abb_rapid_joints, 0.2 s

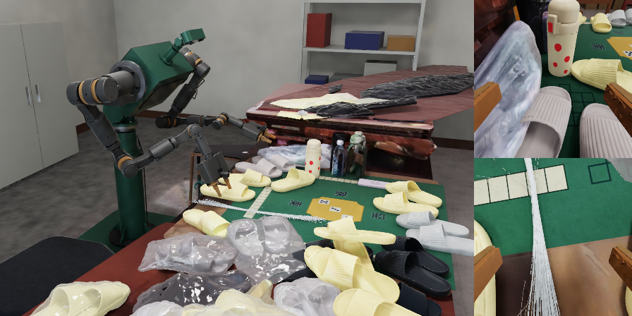R joints 145 -117 41 87 -34 -95 -127, 373 -105 92, 47 -5 -88, -16 -99 -3, 72. L joints -100 -93 106 -133 31 30 -21, 422 430 162, 94 1 -34, 1 -100 0, 72. Camera 1007 -1675 853, -32 88 -34, 94 35 0
T_ROB_R: MoveAbsJ [145.3,-116.7,41.3,86.6,-33.7,-95.2,-126.7], vmax, fine, tool0;
T_ROB_R: g_MoveTo 71.9;
T_ROB_L: MoveAbsJ [-99.8,-92.7,105.7,-133.0,30.9,29.6,-20.6], vmax, fine, tool0;
T_ROB_L: g_MoveTo 72.0;

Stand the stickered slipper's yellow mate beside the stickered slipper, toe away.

T_ROB_R: MoveAbsJ [147.2,-116.6,44.1,86.2,-32.7,-97.6,-118.7], vmax, fine, tool0;
T_ROB_R: g_MoveTo 72.0;
